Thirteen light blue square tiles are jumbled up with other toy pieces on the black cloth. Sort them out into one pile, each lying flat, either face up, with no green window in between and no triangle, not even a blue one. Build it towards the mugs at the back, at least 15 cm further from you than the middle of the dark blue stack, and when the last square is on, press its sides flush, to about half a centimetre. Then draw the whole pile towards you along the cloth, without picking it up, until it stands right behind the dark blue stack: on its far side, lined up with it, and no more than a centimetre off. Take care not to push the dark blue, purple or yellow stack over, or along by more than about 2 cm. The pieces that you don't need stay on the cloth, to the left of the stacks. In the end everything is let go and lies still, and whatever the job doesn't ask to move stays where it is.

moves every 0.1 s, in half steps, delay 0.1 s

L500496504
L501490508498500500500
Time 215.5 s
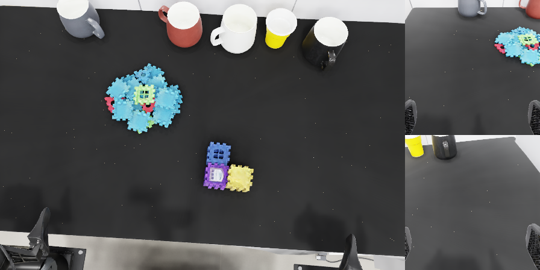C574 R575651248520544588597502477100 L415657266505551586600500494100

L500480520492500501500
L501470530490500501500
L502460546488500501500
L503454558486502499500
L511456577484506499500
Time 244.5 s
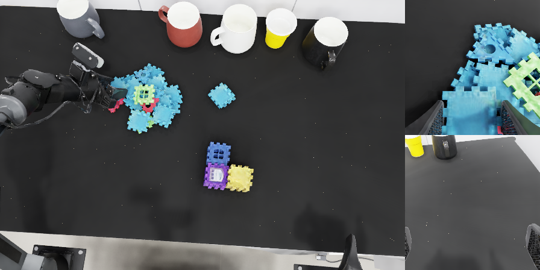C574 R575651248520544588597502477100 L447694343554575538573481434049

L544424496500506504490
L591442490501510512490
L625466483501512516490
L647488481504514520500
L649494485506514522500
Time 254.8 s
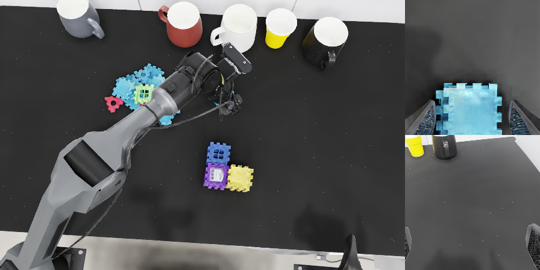C574 R575651248520544588597502477100 L513698337528594521561500420065

L496498504
L498496504
L500496502
L498476500500502498500
L496456498500504498500
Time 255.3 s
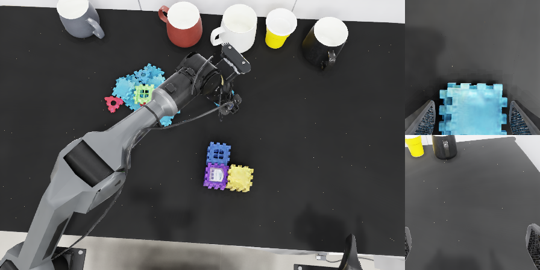C574 R575651248520544588597502477100 L513698338527594522561501421065

L465450489504528498500
L434452480508550495500
L407468474511568493500
L397484475513576491500
L395492473513580491500
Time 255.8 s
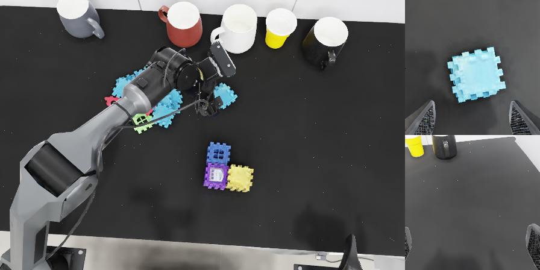C574 R575651248520544588597502477100 L500689333536592516533504406065

L399492471513582491500
L403490470513580491500
L407490468511578491500
L421494467507568491500
L433496468503558494500
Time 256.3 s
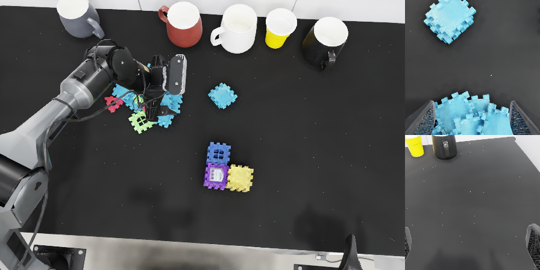C574 R575651248520544588597502477100 L478687329547588502478513403065

L454496474501542494500
L468496477499530494500
L484498483497518494500
L493500487496510496500
L497500490496504496500
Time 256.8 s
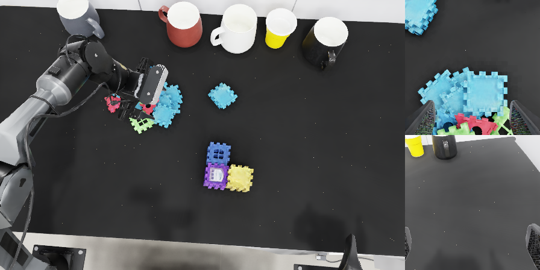C574 R575651248520544588597502477100 L473686327548588496463516409065

L499500490494502497500
L499500490494502497500
L499500492494502497500
L499500494
L500502496
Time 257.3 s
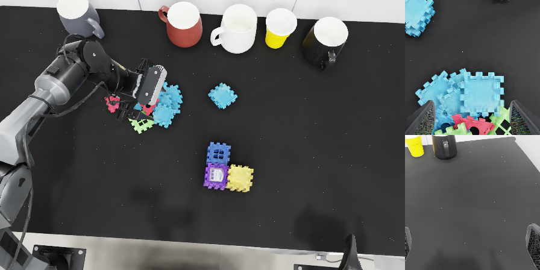C574 R575651248520544588597502477100 L473686326549587494463515408065

hold
hold
hold
L507520493504498498500
L515538487506498495500
L519548486508498495500
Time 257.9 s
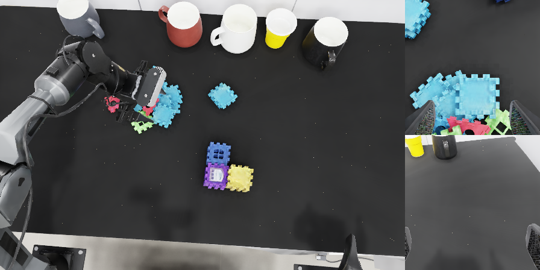C574 R575651248520544588597502477100 L473690324550586493463514408065

L522544494512498495500
L520536500510500497500
L516532505506500497500
L510520505
L506512503
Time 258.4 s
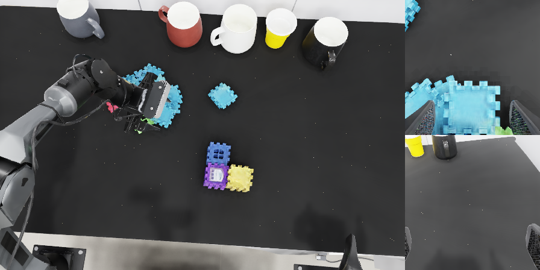C574 R575651248520544588597502477100 L476696324552585497464519408065

L506506501
L504504502
L504504502
L504504502
L504502500
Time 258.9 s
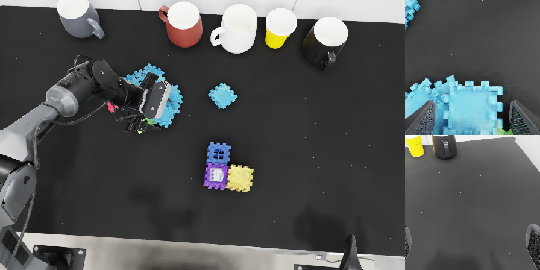C574 R575651248520544588597502477100 L476697324552585497464519408065

hold
hold
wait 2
L500500500496500502500
L500500498490502505500
L500500500490502505476
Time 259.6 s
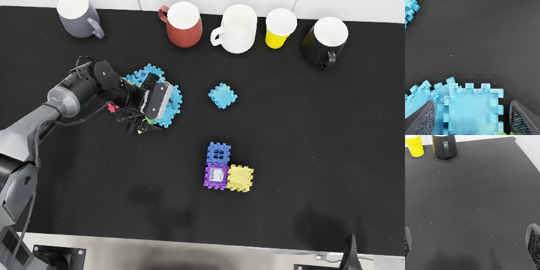C574 R575651248520544588597502477100 L476697324552585496464518408065

L498498498494502503476
L498498498498502502486
L498498498498502502493
L498498498498500502493
L496498500498500502493
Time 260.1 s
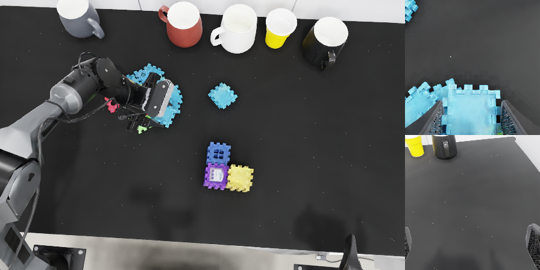C574 R575651248520544588597502477100 L477697324551586494464515408049

L498476500
L498454500
L513438509498484502490
L525428516496466502490
L542446526492442505490
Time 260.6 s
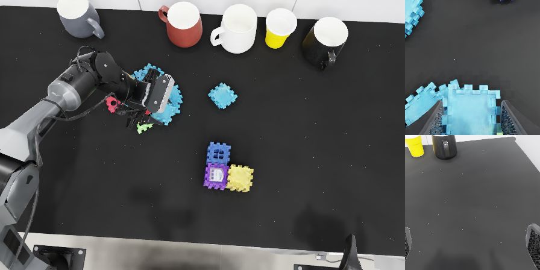C574 R575651248520544588597502477100 L478691325550587495469513406049

L553468531489426507490
L560484539489416507490
L562490547491412509490
L558502547491412507490
L556510545491414507490
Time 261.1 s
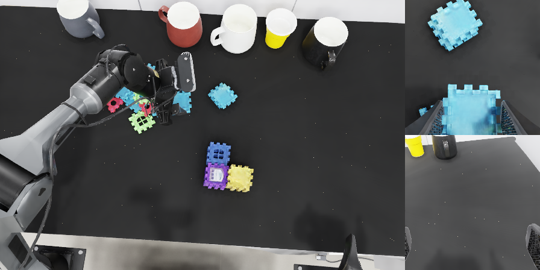C574 R575651248520544588597502477100 L490687330540591511521503402049

L548514540492426505490
L541514537494438505490
L529508528498454502490
L518504521498466502490
L509498513500482500490
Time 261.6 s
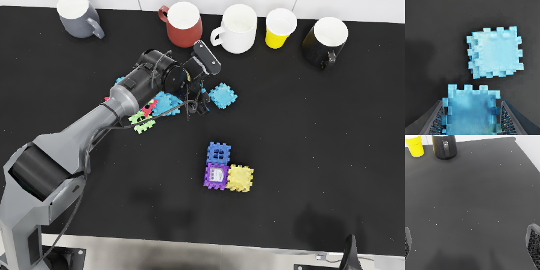C574 R575651248520544588597502477100 L498692335529594521558500419049

L505494510502492500490
L503494506
L503494506
L503494506
L503494506
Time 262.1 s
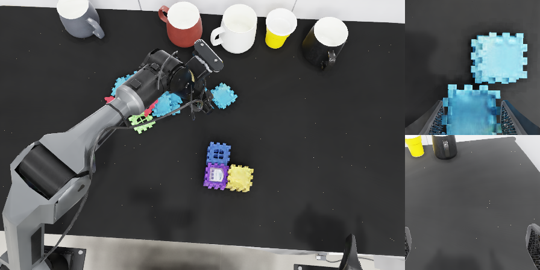C574 R575651248520544588597502477100 L498692336527594522561500421049

L503494506
L503494506
L502496504
L502496504
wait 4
L524502504499498486490
L547504508500498474490
L571508510499498462490
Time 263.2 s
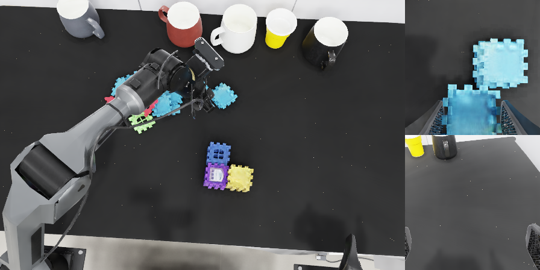C574 R575651248520544588597502477100 L501691337532592523562498421049

L581512511498498456490
L563518507497500466490
L539522505498500478490
L516526501497500490490
L504528498
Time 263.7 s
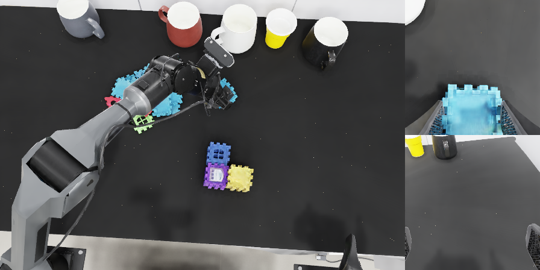C574 R575651248520544588597502477100 L513694339551583524561485422049

L498522496
L496516496
L496510498498500498518
L496510496498500500518
L496508498498500500513
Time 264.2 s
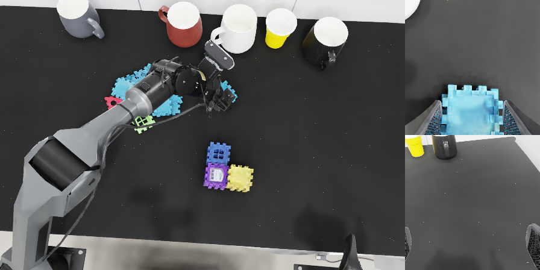C574 R575651248520544588597502477100 L513696338551583523561485422064

L498504498
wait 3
L492482501
L486462501500498500500
L438458501500488496500
L396456501501480494500
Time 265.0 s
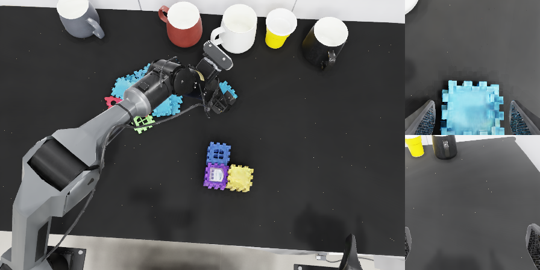C574 R575651248520544588597502477100 L510694338551583523561484423065

L358466504503472492500
L346474507507470491500
L342478506507470491500
L342480506507470489500
L348480505507470489500
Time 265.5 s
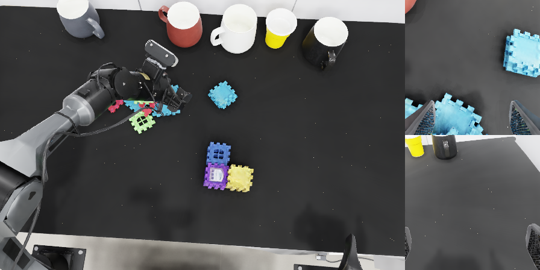C574 R575651248520544588597502477100 L478690338549580534575481437065

L354480505507472491500
L376482505507476493500
L394484503507480493500
L426486502506486495500
L450488500504490496500
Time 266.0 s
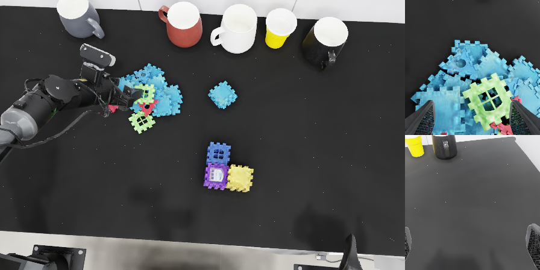C574 R575651248520544588597502477100 L452688339546577545585478451065

L474490500
L492492499
L500492498
L502492496
L504492496
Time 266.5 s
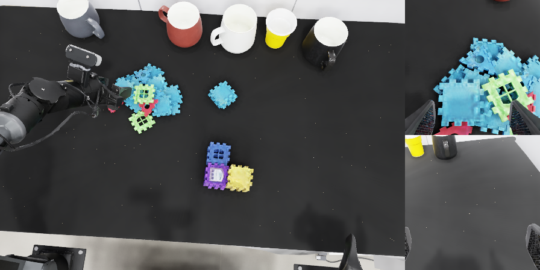C574 R575651248520544588597502477100 L449688339545576547586478453065

L504492496
L504494498
L502496498
hold
hold
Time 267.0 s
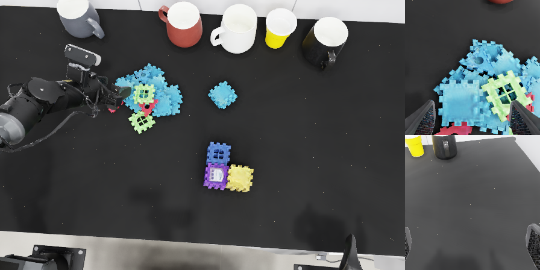C574 R575651248520544588597502477100 L449686339545576547586478453065

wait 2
L501516516
L501530530498498496500
L503542536
L505548536497498494500
L508542525
L506536518
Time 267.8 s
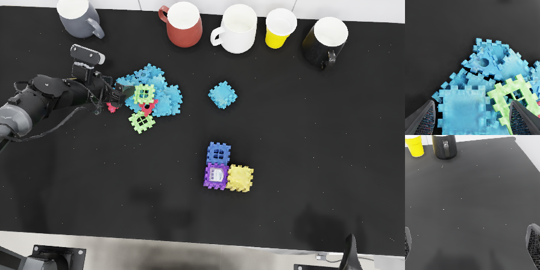C574 R575651248520544588597502477100 L451694343548575545585474454065

L503522514
L501514510
L499510506
L498508504
L498508504
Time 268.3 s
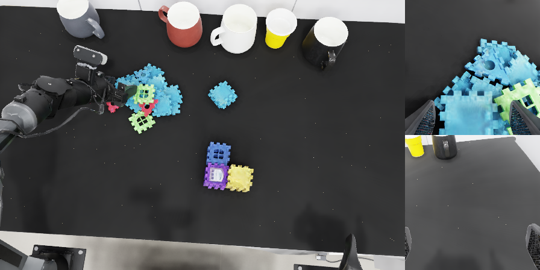C574 R575651248520544588597502477100 L451696344548575546585474454065

L498508504
L498506504
L500504502
hold
hold
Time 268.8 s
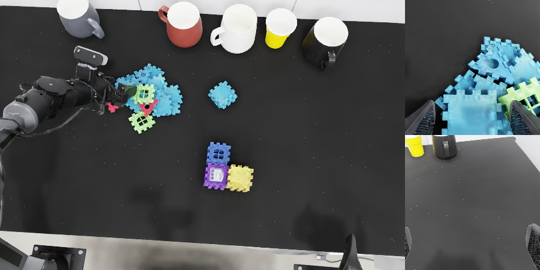C574 R575651248520544588597502477100 L450697344547575546585474454065

hold
hold
L502498500502500500476
L502498500502500500476
L500500500500500500486
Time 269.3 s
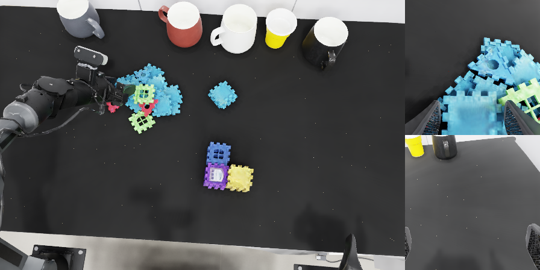C574 R575651248520544588597502477100 L451697345547575547585475454049

L500500498500500500493
L500500498500500500493
L500502498500500500493
L500476498
L500452498
L538436495501508506490
L575430489503520514490
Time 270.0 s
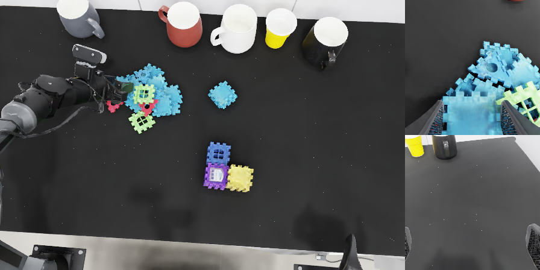C574 R575651248520544588597502477100 L451692345546575547586476455049

L625452481504532522490
L650474475504540526490
L660490474504540528490
L658504474505540530490
L633512480504534528490
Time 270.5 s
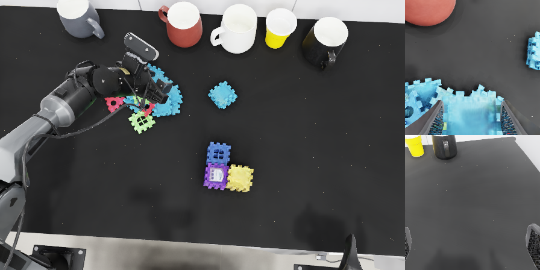C574 R575651248520544588597502477100 L482686340546581537572491431049

L611516484504528524490
L575516489504518518490
L552514493501512512490
L526508500501506508490
L508502503
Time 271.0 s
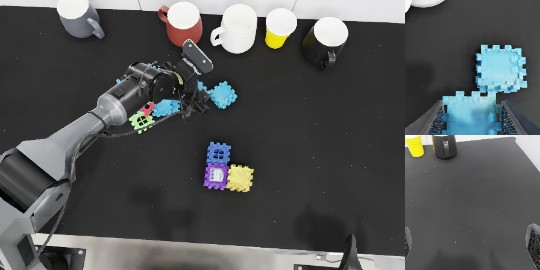C574 R575651248520544588597502477100 L499690337541586531561500421049

L500498504
L498496504
L498496504
L498496504
L498498504
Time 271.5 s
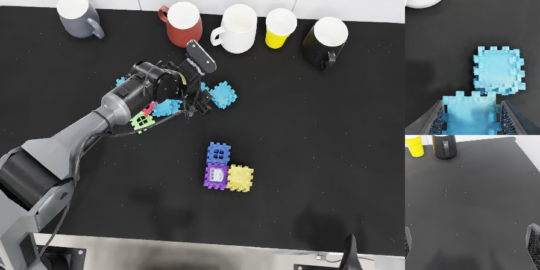C574 R575651248520544588597502477100 L499690337541586531561500421049

hold
hold
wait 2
L524502504
L549504506
L573508506
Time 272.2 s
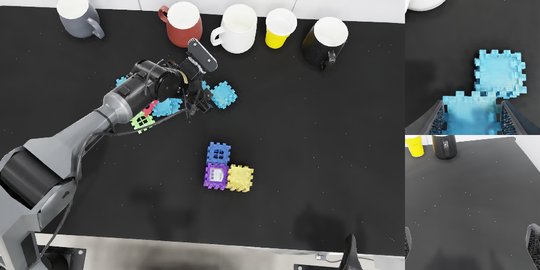C574 R575651248520544588597502477100 L502690339540586532561501421049

L581510505
L560514503
L536518501
L514520501
L504520502
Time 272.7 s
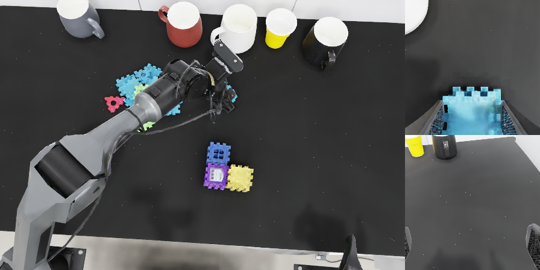C574 R575651248520544588597502477100 L513693339540586531561501421049

L504512502
L504504502
L502502502502500498518
L502500500502500498518
L502500500502500498513
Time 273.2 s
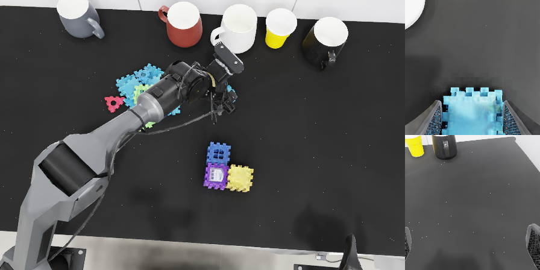C574 R575651248520544588597502477100 L513695339540586532561501421065

hold
hold
hold
hold
L494476499500496500500
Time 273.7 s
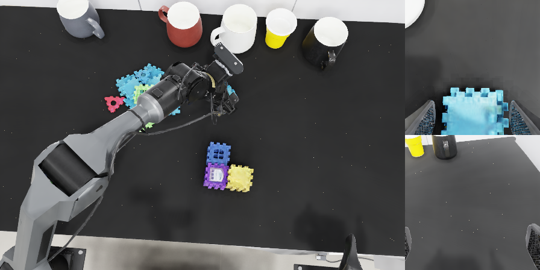C574 R575651248520544588597502477100 L513695339540586532561501421065

L488456499500494500500
L439454495498472498500
L393458491496452498500
L355472493496432498500
L335482498496422496500
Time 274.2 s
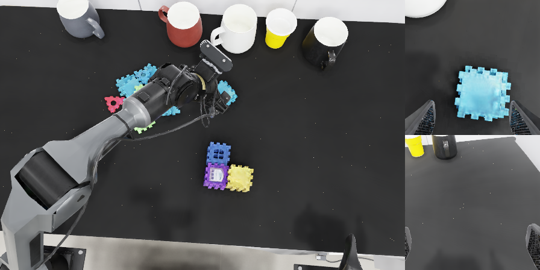C574 R575651248520544588597502477100 L501688336533587538576499435065

L333486501496422496500
L339486498496424496500
L361488498498434496500
L381490498498444498500
L414494500498458498500
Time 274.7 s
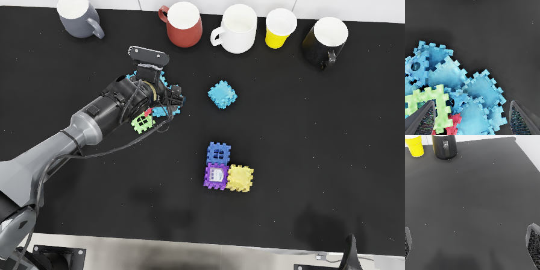C574 R575651248520544588597502477100 L471685335513587547598497478065

L436496500498470500500
L460498500498482500500
L474500498498490502500
L484500499498494502500
L486502499
